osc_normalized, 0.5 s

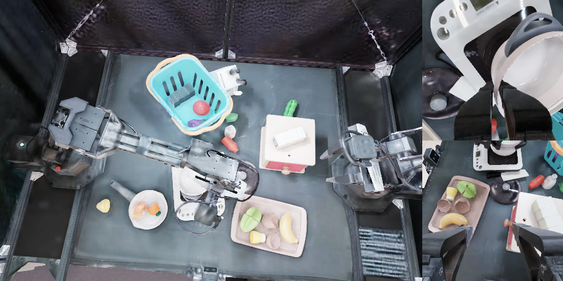R -37 -263 242, -11 64 -76, 99 16 0, 48. L -67 19 102, 5 20 -98, 26 95 20, 5. Camera -234 21 923, 34 1 -94, 7 -100 2

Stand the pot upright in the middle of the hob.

[0.000, 0.000, 0.000, 0.000, 0.000, 0.000, -0.51, 0.008, -0.001, -0.109, -0.003, 0.000, 0.000, 1.00]
